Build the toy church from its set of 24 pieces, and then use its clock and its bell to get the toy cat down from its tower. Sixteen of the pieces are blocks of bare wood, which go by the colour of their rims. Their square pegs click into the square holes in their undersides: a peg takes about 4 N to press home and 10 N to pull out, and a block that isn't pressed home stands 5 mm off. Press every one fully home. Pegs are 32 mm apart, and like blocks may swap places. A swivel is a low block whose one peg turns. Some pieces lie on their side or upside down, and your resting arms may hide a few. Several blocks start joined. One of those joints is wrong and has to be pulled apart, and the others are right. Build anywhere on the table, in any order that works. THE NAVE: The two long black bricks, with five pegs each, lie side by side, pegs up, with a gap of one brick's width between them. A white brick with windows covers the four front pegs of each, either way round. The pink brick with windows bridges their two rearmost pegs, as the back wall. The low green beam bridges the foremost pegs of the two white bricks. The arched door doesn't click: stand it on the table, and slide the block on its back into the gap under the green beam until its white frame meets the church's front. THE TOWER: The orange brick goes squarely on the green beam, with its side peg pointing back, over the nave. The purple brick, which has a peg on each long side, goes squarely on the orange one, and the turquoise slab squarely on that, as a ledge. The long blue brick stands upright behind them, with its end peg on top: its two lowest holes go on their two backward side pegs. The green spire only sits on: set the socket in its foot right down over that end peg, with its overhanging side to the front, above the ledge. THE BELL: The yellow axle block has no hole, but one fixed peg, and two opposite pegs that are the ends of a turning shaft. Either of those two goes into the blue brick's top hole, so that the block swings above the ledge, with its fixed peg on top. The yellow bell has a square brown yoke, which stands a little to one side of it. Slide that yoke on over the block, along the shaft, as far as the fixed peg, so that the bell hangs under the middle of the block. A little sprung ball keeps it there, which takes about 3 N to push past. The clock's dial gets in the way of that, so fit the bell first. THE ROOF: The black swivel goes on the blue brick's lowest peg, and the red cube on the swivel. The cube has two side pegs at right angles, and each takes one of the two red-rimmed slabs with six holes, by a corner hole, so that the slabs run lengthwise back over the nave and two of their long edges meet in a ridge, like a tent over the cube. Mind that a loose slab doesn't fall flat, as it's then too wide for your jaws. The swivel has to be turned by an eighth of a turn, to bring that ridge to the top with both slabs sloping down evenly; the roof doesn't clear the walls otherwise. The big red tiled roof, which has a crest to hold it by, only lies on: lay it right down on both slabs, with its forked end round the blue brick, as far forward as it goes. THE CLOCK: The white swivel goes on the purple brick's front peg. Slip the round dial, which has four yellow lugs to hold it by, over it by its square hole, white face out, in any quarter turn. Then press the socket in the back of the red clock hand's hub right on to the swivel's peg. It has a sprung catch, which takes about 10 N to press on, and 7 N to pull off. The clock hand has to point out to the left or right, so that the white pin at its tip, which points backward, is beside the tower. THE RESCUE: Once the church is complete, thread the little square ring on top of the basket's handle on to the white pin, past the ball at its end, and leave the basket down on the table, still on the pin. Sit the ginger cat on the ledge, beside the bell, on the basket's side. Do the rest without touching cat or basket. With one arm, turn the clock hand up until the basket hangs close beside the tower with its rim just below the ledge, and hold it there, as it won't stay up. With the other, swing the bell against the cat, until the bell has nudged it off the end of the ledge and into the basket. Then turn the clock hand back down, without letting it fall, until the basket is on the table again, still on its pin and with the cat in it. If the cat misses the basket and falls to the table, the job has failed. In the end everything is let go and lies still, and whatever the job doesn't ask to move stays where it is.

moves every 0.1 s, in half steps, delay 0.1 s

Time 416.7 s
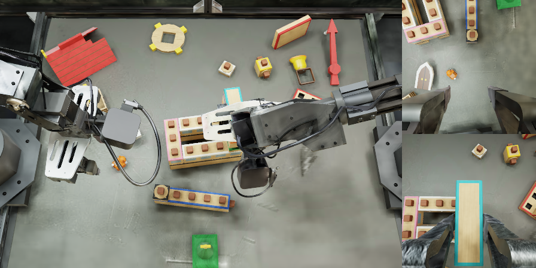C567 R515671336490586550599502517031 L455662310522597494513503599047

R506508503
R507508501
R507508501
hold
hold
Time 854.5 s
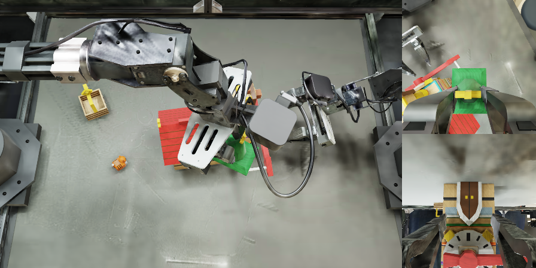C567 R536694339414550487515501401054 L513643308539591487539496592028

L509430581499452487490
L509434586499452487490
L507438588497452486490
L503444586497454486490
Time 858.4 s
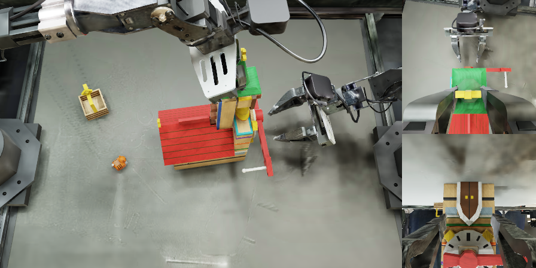C567 R536694339414550487515501401054 L514636335550586508485499599028

L496520501
L497518500
L499514501
L499510499
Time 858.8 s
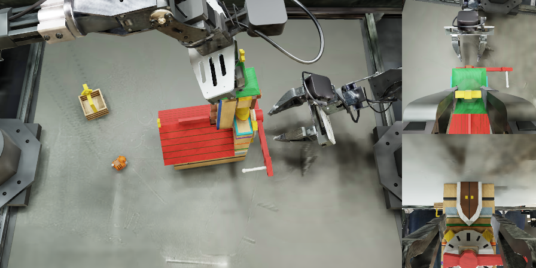C567 R536694339414550487515501401054 L514638336550586509485499599028

L499512499
L499512499
L497510500
L499506501
L500504500
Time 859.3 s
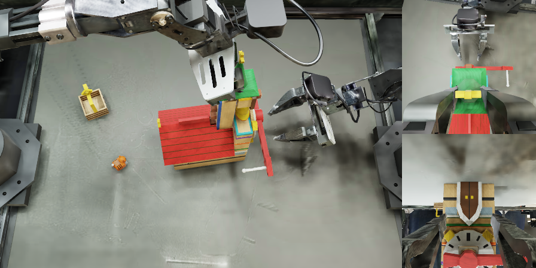C567 R536694339414550487515501401054 L514639336549587508485499599028

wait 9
L500504500
L500506500
L501506501
L500510500
L497510500
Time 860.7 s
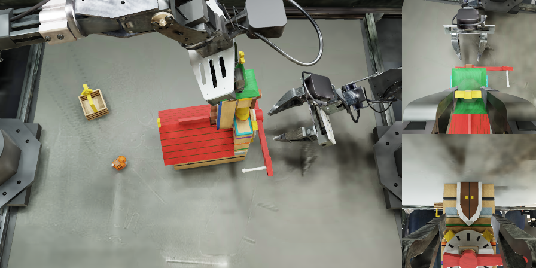C567 R536694339414550487515501401054 L514639336549587508484499599028

L499510499
L499508501
L497508500
L497510500
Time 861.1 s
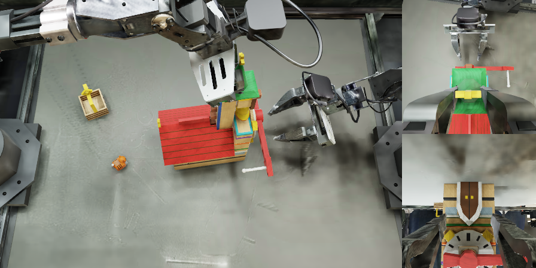C567 R536694339414550487515501401054 L514640336549587508485499599028

L497512500
L497512500
L500514500
L500512500
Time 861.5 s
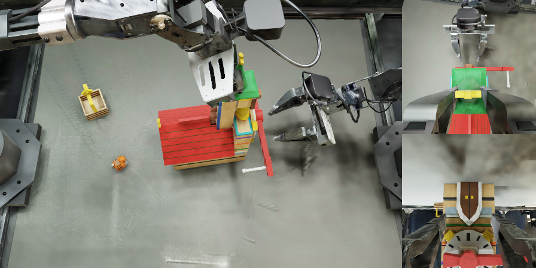C567 R536694339414550487515501401054 L514640336550586508485499599027

L500512500
L499512501
L499512501
L499512499
L499512501
L497512500
L499508501
L500508500
L499508499
L500496497
L500494497
L500492497
L500494497
L500494500
L500494497
L500494500
L501494499
L500494500
L500494497
L501496499
L501494499
L501496501
L500496500
L501496501
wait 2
L503500500
L503504500
L503506503
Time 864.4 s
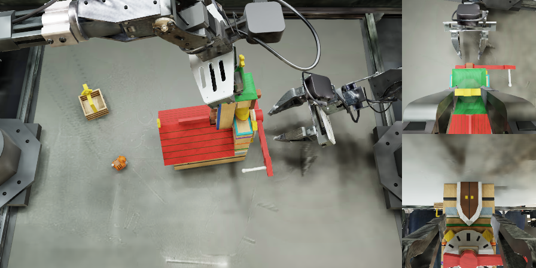C567 R536694339414550487515501401054 L514642336549587508484499599027

L501508499
L501506499
L501506499
L501508501
L500504500
L500504500
L500506500
L500506500
hold
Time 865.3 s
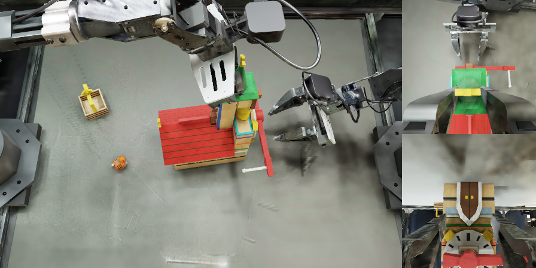C567 R536694339414550487515501401054 L514642336549587508484499599027

L499504499
L499504501
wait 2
L500502500500500500519
L500504500500500500520
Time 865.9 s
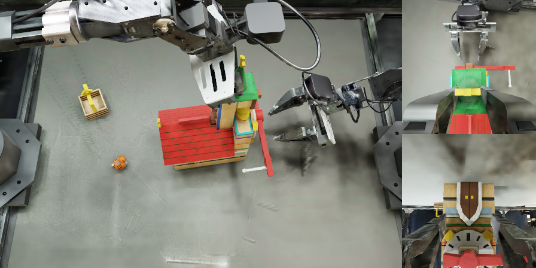C567 R536694339414550487515501401054 L514642336549587508484499599028

L500502500500502500517
hold
hold
hold
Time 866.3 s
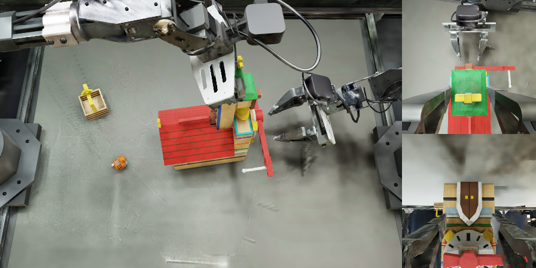C567 R536694339414550487515501401054 L514642336549587508485499599046

hold
L487494498
L477488494
L466474494
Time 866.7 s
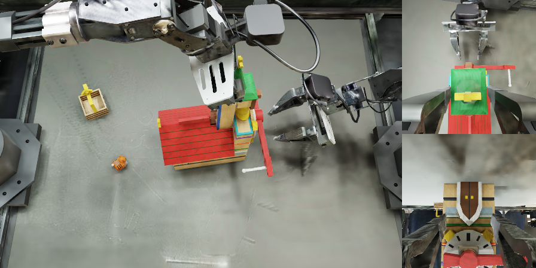C567 R536694339414550487515501401054 L513642336549587508485499599046

L461466491
L452462491
L448460489
L441468488506506503487
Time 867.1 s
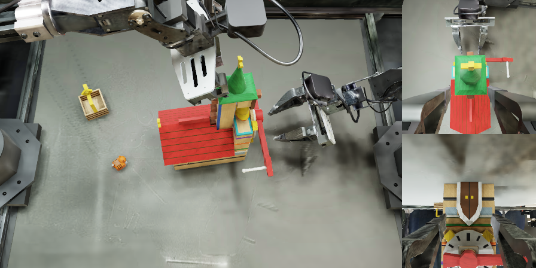C567 R536694339414550487515501401054 L506637336549587508485499599046

L438480485510512507487
L436504489517520512492
L436524495521526516500
L436534498524530519500
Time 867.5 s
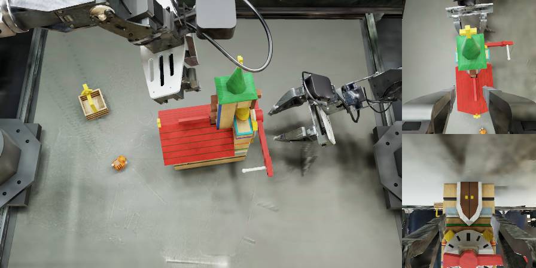C567 R536694339414550487515501401054 L496635335546588510493492599033

L438536496524532519500
L439538498522532520500
L441540499521532521500
L445542501521532521500
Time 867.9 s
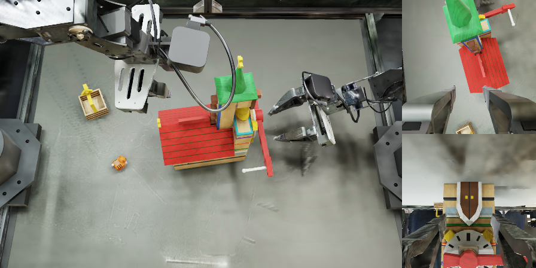C567 R536694339414550487515501401054 L485641335538591515514478597033

L446546499520532523500
L449548499518532524500
L450550501518532524500
L455550499517532526500
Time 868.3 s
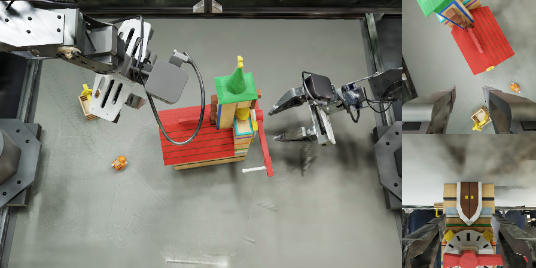C567 R536694339414550487515501401054 L475648336529594520537470588033

L455550499517532526500
L455548502515532527500
L453548504515532527500
L452546502514532528500
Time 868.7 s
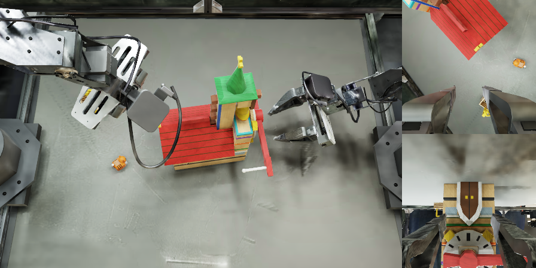C567 R536694339414550487515501401054 L467656337519595524558469575033

L455544502514532526500
L453544504514532528500
L452544505512532530500
L449548508512530533500
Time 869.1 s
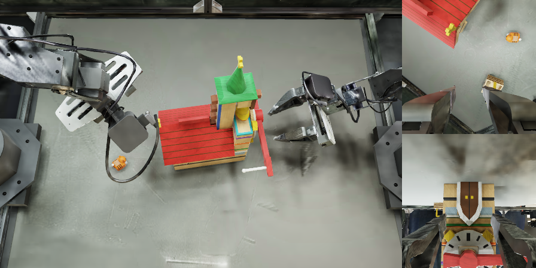C567 R536694339414550487515501401054 L459663338510595529576474559033

L445550512512528533500
L442554518515520536500
L439558523517516537500
L459542515512510527500
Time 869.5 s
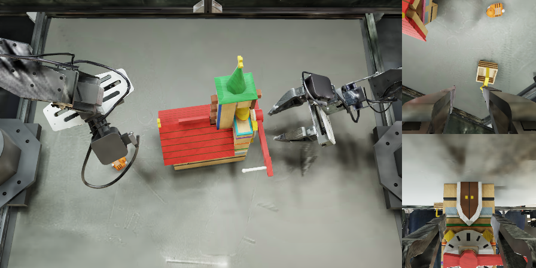C567 R536694339414550487515501401054 L450671341498593536588485545033

L462540515511506526500
L462542518512504527500
L464538518512502524500
L472536517508500517500
